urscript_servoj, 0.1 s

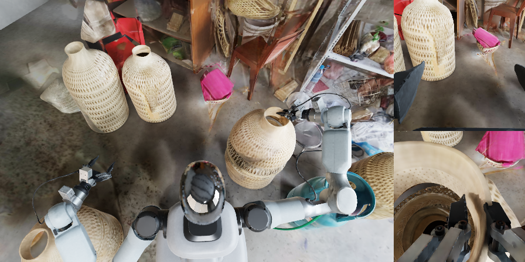R joints -135 -8 129 73 42 -40 -76, 541 -457 734, 55 52 -65, 68 -73 -1, 14. L joints 123 -55 -121 -120 -67 33 54, 295 466 727, 90 -34 -26, -35 -94 0, 92. Camera -82 18 1651, 49 -1 -87, -3 -100 -1
servoj([-2.3501, -0.1403, 2.2531, 1.2825, 0.7373, -0.7062, -1.3236]) # right
rq_move(216) # right
servoj([2.1431, -0.9667, -2.1112, -2.0895, -1.1662, 0.5757, 0.9510]) # left
rq_move(0) # left

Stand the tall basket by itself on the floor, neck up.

servoj([-2.3120, -0.1549, 2.2715, 1.2726, 0.7117, -0.7418, -1.3540]) # right
rq_move(255) # right
